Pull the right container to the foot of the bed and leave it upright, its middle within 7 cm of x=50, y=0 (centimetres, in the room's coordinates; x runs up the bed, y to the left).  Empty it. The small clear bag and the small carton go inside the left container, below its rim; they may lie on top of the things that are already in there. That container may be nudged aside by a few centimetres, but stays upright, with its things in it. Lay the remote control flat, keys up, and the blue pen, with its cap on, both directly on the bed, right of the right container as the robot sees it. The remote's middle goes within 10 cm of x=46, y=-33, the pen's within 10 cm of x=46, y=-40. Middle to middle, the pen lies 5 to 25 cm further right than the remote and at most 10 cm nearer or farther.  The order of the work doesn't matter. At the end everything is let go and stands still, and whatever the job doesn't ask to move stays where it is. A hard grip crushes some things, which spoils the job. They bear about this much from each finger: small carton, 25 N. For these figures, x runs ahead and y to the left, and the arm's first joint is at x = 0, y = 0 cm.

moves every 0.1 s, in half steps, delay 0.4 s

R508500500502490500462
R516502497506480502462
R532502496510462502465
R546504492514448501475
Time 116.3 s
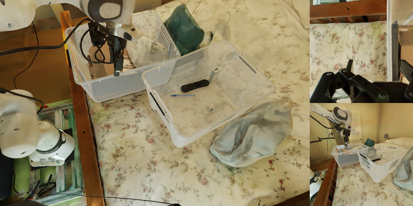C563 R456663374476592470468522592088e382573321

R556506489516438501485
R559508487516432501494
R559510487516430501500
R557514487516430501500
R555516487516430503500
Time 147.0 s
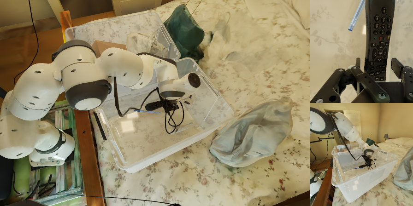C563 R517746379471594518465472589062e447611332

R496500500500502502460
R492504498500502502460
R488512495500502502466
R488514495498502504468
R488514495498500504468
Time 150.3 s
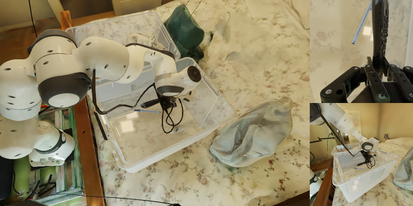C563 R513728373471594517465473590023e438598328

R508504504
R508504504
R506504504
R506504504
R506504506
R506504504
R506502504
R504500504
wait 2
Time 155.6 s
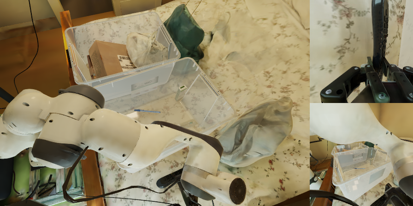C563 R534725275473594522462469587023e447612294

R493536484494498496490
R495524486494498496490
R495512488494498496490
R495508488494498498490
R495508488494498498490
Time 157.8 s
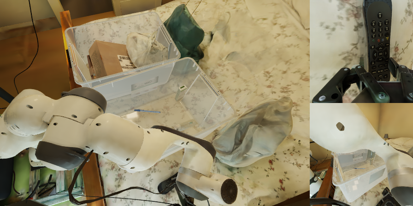C563 R532735272474595519460472588055e448614293

R500494502
R500496500
hold
hold
hold
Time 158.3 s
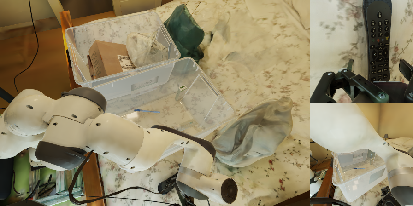C563 R532734273474595518460472587086e448614293

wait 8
R504476498
R510454494
R516422493
R520396491
R520372499500502500500
R518356505502502498500
R515348513
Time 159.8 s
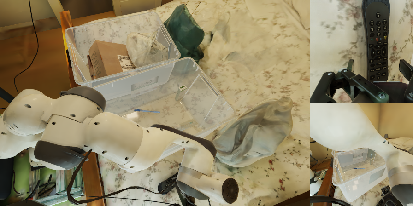C563 R533733273475595518460472587086e448613293

R511346519502502496500
R511346527502502496500
R512348531504502494500
R510354544504502496500
R511358554504502496500
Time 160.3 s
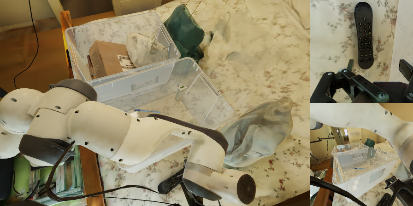C563 R536708273476595519459473587086e443605295

R510374580506502492500
R511390604507502488500
R508422630511502483500
R499448648513502479500
R496480656515504473500
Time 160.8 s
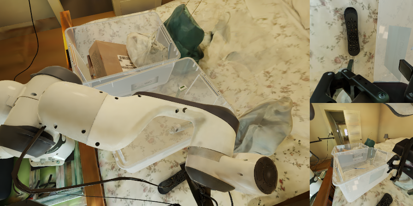C563 R536682278479596519459474587086e436597297

R492504659515504469500
R488520657515506469500
R484528655515506469500
R485536651514506467500
R489540647514506467500
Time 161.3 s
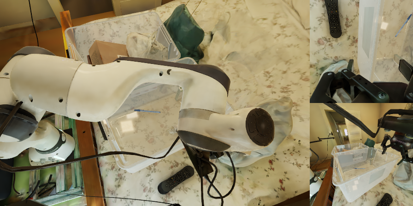C563 R539666303490597523455475586086e427588304

R493550641511508473500
R497556634509506478500
R504564630507506484500
R510570628507506488500
R518580621508506492500
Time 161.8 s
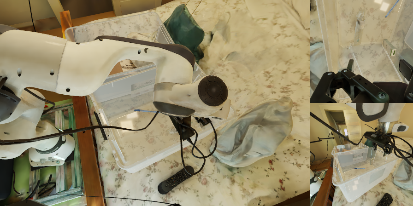C563 R537672332508595530450477584086e416581312

R528590619508506492500
R536600618508506494500
R540604618508506494500
R542608616506506494500
R546610614506506494500
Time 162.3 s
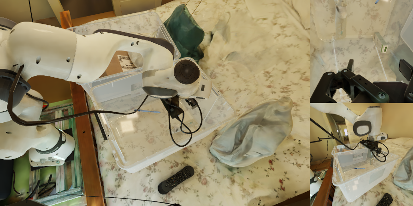C563 R535684355515594531449480584086e415580316

R551608602506506496500
R557606591504504496500
R557594567504504496500
R559580551504504496500
R552552532504506496500
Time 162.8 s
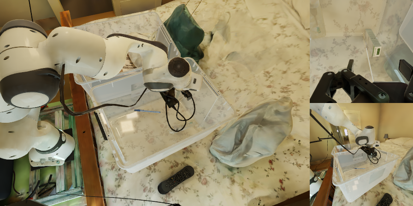C563 R535703375517593533449480584086e425587322

R547528518502506496500
R541510510502506496500
R534502508
R530502507
R528504507
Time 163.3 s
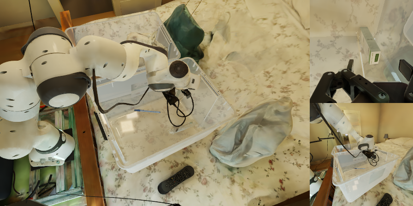C563 R538720388518592534449479583086e436597327

R524506505
R518508503
R512508501
R506504500
hold
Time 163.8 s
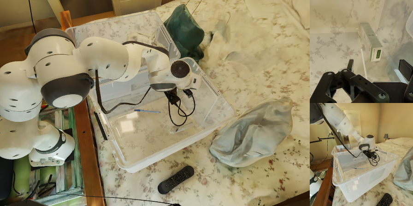C563 R541719388519592534450479584086e438599328

hold
R496496500
R496496500
R494498498
R496498498
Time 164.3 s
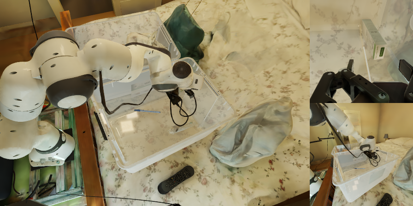C563 R544721389520592534451480585086e439600328

R496498498
R496498498
R496498498
R496498498
R496498498
R496498498
R496498498
R496498498
R496498498
R494512496500498498490
R492528494500498496490
R490542494500498494493
R492552494500496492500
R494556498500494492500
R498558502500494492500
R502544504502494494500
R506530506502494496500
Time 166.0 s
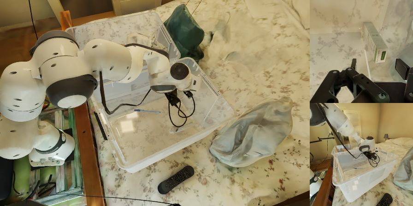C563 R542723388522592533451481585076e439601329

R508518506502494496500
R510510506502494496500
R510508506502496496500
R508510506502496498500
R508510506
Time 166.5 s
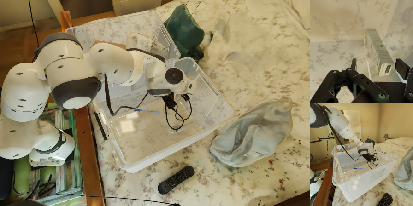C563 R540730387524592532450483585076e441603329

R508510504
R508506504
R508502502
R506498504
R504498504
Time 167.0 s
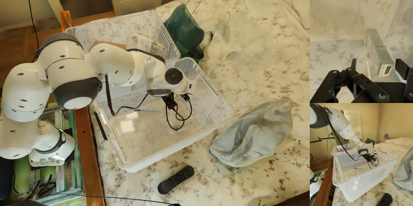C563 R540731387524592532449484584076e442603329

hold
hold
hold
hold
hold
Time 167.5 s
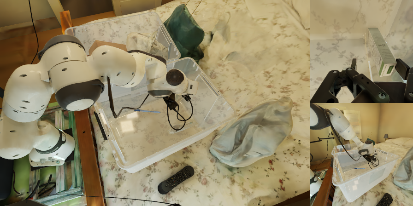C563 R542732388524591533448483584076e443604329

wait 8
R496500500500498500460
R496500498500498500460
R498500498500500500460
R498500498500500500461
R498500498500500500471
R498500498500500500480
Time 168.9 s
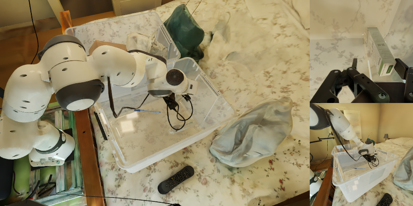C563 R542731388524591533448483584068e443605329

R498500498500500500490
hold
hold
hold
hold
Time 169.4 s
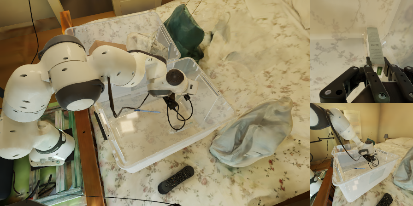C563 R542732388524591533448483584026e443604329

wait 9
R494478490
R489456485
R485426475
R485400471
R483394471
R481400473
R481430485
R484458495
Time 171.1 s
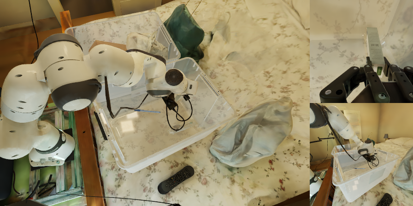C563 R541729386525591533449483584025e441603328

R490478500
R494488504
R498490506
R502488506
R504488504
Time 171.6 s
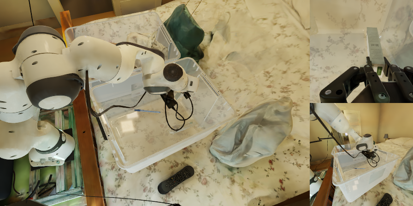C563 R539715382525591533449483584025e433593324

R504490502
R504494502
R504498502
R504502502
R504502502
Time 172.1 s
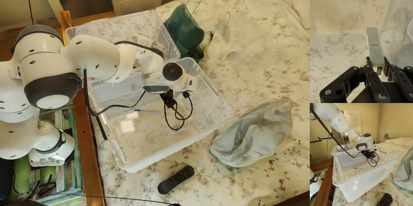C563 R538714382524591533448483584025e432593324

R504502502
R504502502
R504502502
R504504502
R502504502
R502504502
R502504502
R502504502
R502504502
R502504502
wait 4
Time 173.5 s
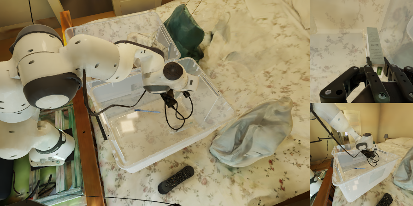C563 R538714382524591533448483584025e432592324

hold
R492474498492492500500
R484450499486482501500
R468408498472468501500
R454372494460458502500
R441344489452452500500
R435330487450452500500
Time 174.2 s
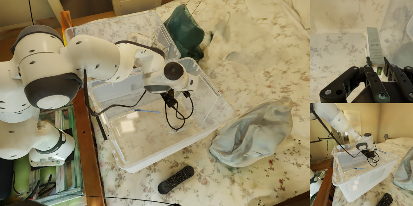C563 R538713383523591534447483583025e432592324

R431332485448452501500
R433338485448452501500
R428352496448450501500
R424360508450448500500
R417382528448446501500
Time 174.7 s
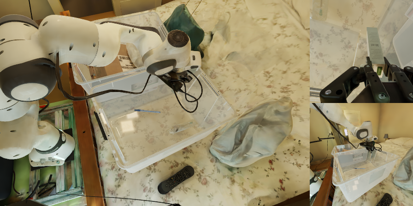C563 R532694385515597521427497569025e423586326

R414396544448444501500
R411420560446442501500
R409438573446440501500
R412462580446440501500
R416480586448440501500
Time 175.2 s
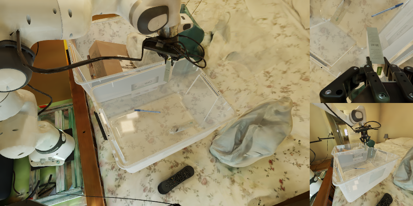C563 R516664388510599492408512537025e410580328

R418506588448440501500
R420524586448442501500
R420550580456452500500
R418568574464462500500
R423590560472470499500
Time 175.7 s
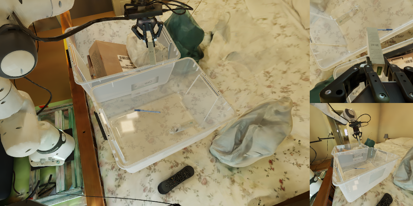C563 R495655403516592465401516496025e407581336

R426604546476474497500
R430616533478478495500
R429626526480478493500
R435624523482480493500
R441620523484480491500
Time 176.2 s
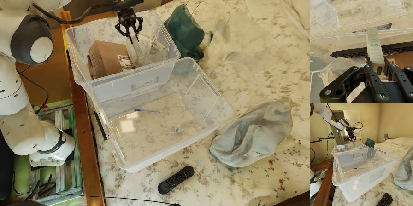C563 R476666419525583451406508465025e408585347

R463598520490484491500
R479578517496486490500
R495558514502490492500
R503546512504494492500
R506540510504496492500
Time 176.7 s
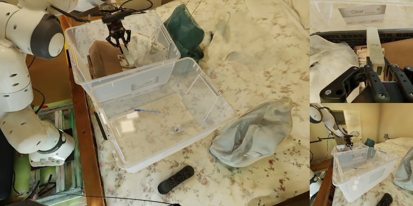C563 R461688423530576442411500454025e410591355

R506542508504496490500
R506544508506496490500
R506548508506496490500
R506536508506496492500
R506526506504496492500
